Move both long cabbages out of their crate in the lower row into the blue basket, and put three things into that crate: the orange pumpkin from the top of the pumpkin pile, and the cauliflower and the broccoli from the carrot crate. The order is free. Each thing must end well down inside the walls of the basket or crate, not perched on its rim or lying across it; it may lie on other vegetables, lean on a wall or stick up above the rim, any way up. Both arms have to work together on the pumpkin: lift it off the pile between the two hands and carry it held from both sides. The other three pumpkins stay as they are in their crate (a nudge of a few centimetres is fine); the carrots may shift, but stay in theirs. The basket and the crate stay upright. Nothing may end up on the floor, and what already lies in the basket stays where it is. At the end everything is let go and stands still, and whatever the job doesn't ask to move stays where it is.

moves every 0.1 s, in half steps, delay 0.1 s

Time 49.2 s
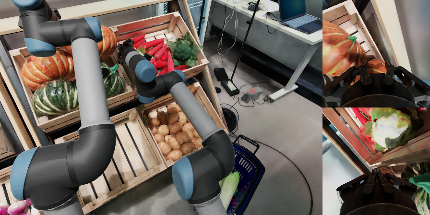C547 R451623466451512586450578461001 L392601451481572567510433574055

R483468472502494501499 L523488502
R486460469502494501499 L525484501
R489454468503494503499 L526478499
R489450466501494503499 L527480497
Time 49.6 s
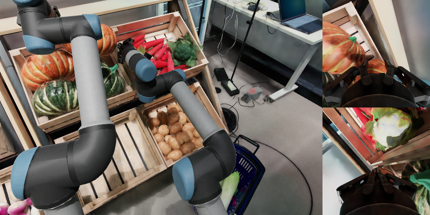C547 R452621464451512586450577461001 L393598449481572567510433574055

R491450462504494501499 L527478495
R493450461 L528482494
R491458467504496501499 L526490499
R486466474 L524498505
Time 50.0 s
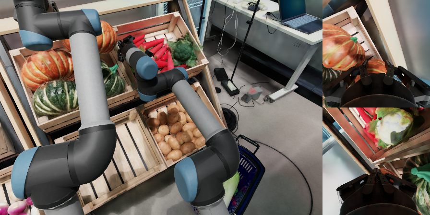C547 R453617462451512586451578461001 L394594447481572567510434574055

R485474477 L520504510
R482476478504494501499 L520504510
R482478478502494501499 L520506510
R482478478502494501499 L520506510
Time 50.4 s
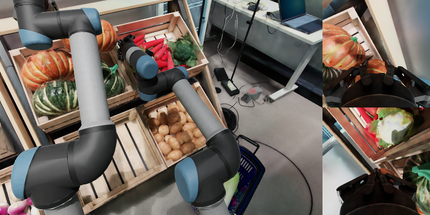C547 R453616462451512586450578461001 L394593447481572567510433574055

R482480478502494501499 L520508510
R483476477503494503499 L520506510
R483476477503494503499 L520506510
R483476477503494503499 L520506510
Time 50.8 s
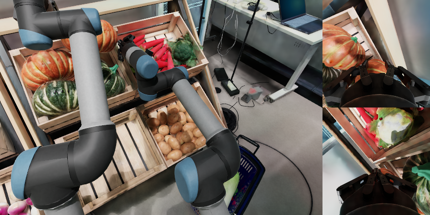C547 R453616462451512586450577460001 L394593447481572567510433574055

R484474479504494501499 L520508510
R484474479504494501499 L520508510
R487468472504494501499 L523498502
R490464464502494501499 L526488495
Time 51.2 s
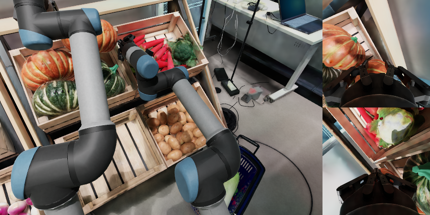C547 R453616462451512586450577461001 L394593446481572567510433574055

R494458459502494501499 L526482486
R497456458504494501499 L528482483
R497458458504494501499 L527482480
R498458459504496501499 L527482480501502498500
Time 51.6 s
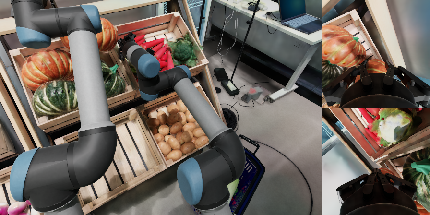C547 R455612458450512586451578461001 L396589442481572567510434574055

R499460457 L527486480
R499462457 L527486478
R495466462502494501499 L523492485
R496468460502494501499 L521492484499500497500
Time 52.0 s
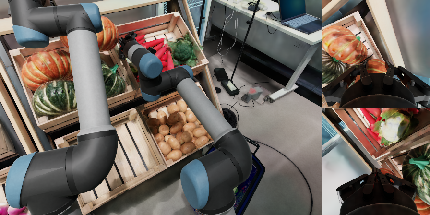C547 R457609454450512586451578461001 L398586438481572567509433574055

R497468458502494501499 L522494482
R499466452504494501499 L524492475
R498464454504494501499 L524492475
R495470462502494501499 L521494484
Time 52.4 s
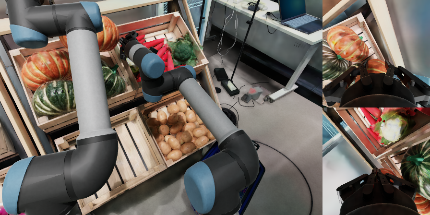C547 R458607450449512585451578460001 L400585433481572567508433574055

R495470462 L521496484
R497474458 L522498482499500497500
R499472452503494499499 L524496475
R499470451503494499499 L523494474
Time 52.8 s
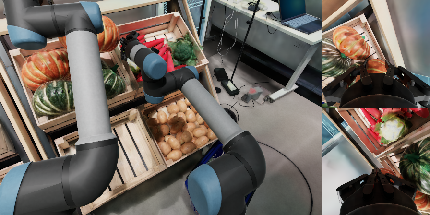C547 R460606446449513585452578459001 L401583429480572566507434574055

R497470456502494501499 L521496478
R497474456502494501499 L521498478
R497476456502494501499 L521498478499500497500
R499476452502494501499 L523498474
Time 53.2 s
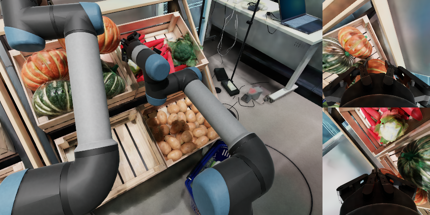C547 R461605441448514584453578459001 L403583424480572566507434575055

R499476451 L523498474
R499476451 L523500472
R496478460 L519502484
R495478462503494499499 L517502483499500497500
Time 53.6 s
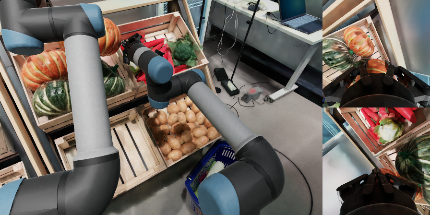C547 R463604436448514584453578458001 L405582419480573566506434575055

R496482460503494499499 L518504481
R499480451501494498499 L521504472
R499482451 L521504472499502497500
R499480451 L521504472497500497500
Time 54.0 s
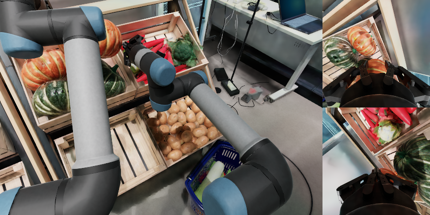C547 R465603432447515584455578457001 L406582414480573565505434575055

R497482456502494501499 L519504479
R499484457502494501499 L519506479
R497486456500494500499 L517508477500502496500
R501488453 L519510473
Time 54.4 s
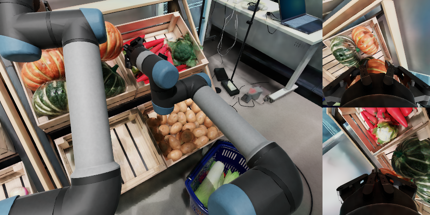C547 R466604427447516583456578456001 L408583409480574564503435576055

R499486452 L519510473500500496500
R501488453502494501499 L519510473
R501488453501494498499 L519508471497500497500
R497486463500494500499 L517506483
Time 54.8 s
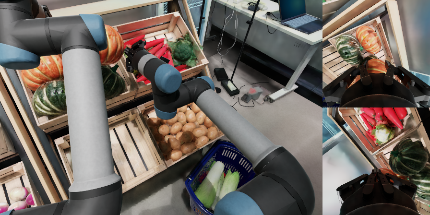C547 R468604422446517582457578455001 L409584403480575564502435576055

R496488464 L516508485
R497492463502494501499 L515512482
R500494455501494498499 L518516475499500497500
R500494455501494498499 L518516475
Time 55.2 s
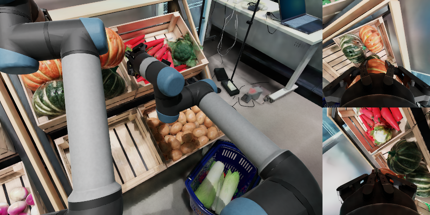C547 R469606418445519582458578454001 L411585399481575563501436577055

R499494457 L518516475497500497500
R500496455500494500499 L516516474
R498494461 L516512480497500497500
R498496461 L516516480
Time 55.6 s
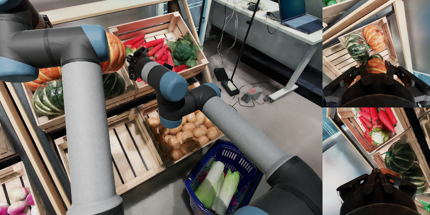C547 R471607413445520581459578453001 L412587394481576562500437578055

R497498463501496498499 L516518480498500495500
R498500459 L515522476
R498500459499494497499 L515522478498500495500
R498502459500494500499 L515522478
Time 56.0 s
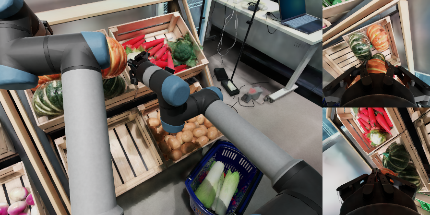C547 R472610409445522581461578452001 L413590389481577561498438578055

R498502459500494500499 L515522478497500497500
R498502459500494500499 L515522478
R498504461 L515524478498500495500
R497506463499494497499 L514526480
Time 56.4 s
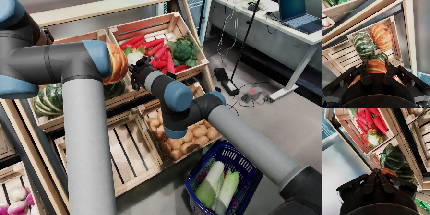C547 R473612404444524580462578450001 L414594385482578559496439579055

R497508463 L513526482498500495500
R497508463 L512526481
R497508463500494500499 L512526481498500495500
R496508464499494497499 L512528481
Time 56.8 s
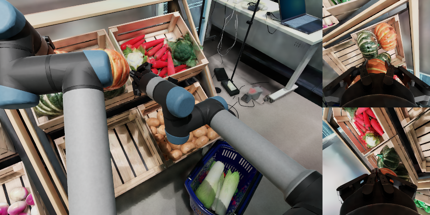C547 R474616401444525579464578449001 L415598381482579558495440580055

R496508464 L512528481498500495500
R495504468 L512522485
R495506468500496500499 L511522487497500497500
R496508471 L511526487497502497500
